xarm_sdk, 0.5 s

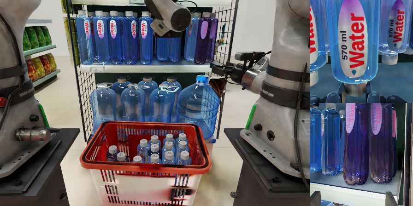R 442 -311 559, 91 39 11, 39 -92 0, 89. L 595 -66 782, 99 11 12, -11 99 -1, 30. Camera -424 -1 735, 92 -3 -39, -3 -100 1
right.set_servo_cartesian([441.7, -311.1, 558.5, -1.8, -83.9, -155.0])
right.set_gripper_position(850)
left.set_servo_cartesian([594.7, -65.8, 781.7, -3.0, 83.3, 3.1])
left.set_gripper_position(287)

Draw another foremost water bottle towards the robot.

right.set_servo_cartesian([441.7, -311.3, 558.6, -1.2, -84.1, -155.5])
left.set_servo_cartesian([592.9, -64.8, 783.6, -0.7, 83.0, 5.2])
left.set_gripper_position(4)
